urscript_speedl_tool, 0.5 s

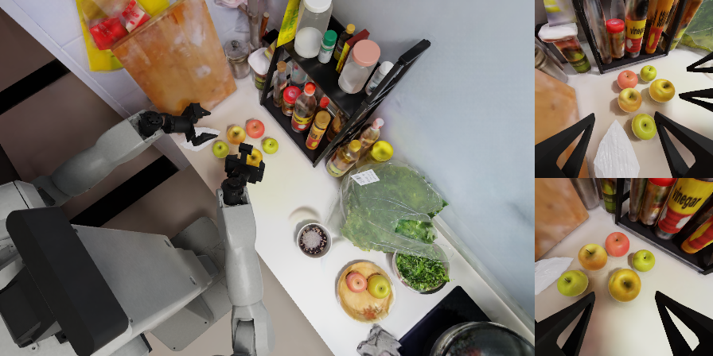R -66 993 305, 18 69 70, 97 0 -25, 89. L -200 957 425, 78 58 24, 29 1 -96, 89. Camera 1110, 0 97 23, 100 0 0

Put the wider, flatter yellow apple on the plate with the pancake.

speedl(in_tool([-0.010, -0.007, 0.013, 0.00, 0.00, 0.00]), a=5) # right
rq_move(0) # right
speedl(in_tool([0.000, 0.000, 0.000, 0.00, 0.00, 0.00]), a=5) # left
rq_move(3) # left
